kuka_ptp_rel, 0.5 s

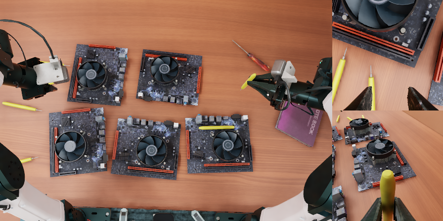R joints -21 113 76 -51 -69 -86, 393 -231 154, 35 87 -35, 92 -38 -3, 10. L joints 19 115 88 -59 17 95, 385 339 94, 16 -26 -95, -96 -27 -9, 33. Camera 148 1 863, 21 0 -98, 4 -100 1

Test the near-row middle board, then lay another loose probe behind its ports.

R: GRIP(0.0)
L: PTP_REL {A1 6.41, A2 7.29, A3 10.48, A4 -4.47, A5 0.34, A6 5.31}
L: GRIP(34.0)
